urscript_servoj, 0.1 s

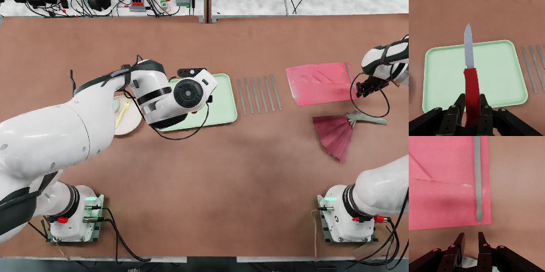R joints -4 19 -15 -135 8 151 -30, 475 -695 57, -3 -2 -100, 9 -100 1, 25. L joints -132 20 73 -130 9 149 -70, 361 57 213, 46 0 -89, 1 -100 0, 27. Camera -97 12 1028, 36 1 -93, 0 -100 -1
servoj([-0.0646, 0.3246, -0.2620, -2.3511, 0.1414, 2.6303, -0.5232]) # right
rq_move(185) # right
servoj([-2.2990, 0.3449, 1.2815, -2.2726, 0.1560, 2.6024, -1.2153]) # left
rq_move(178) # left

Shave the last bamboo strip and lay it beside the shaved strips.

servoj([-0.1018, 0.3565, -0.2390, -2.3186, 0.1971, 2.6467, -0.5767]) # right
rq_move(255) # left
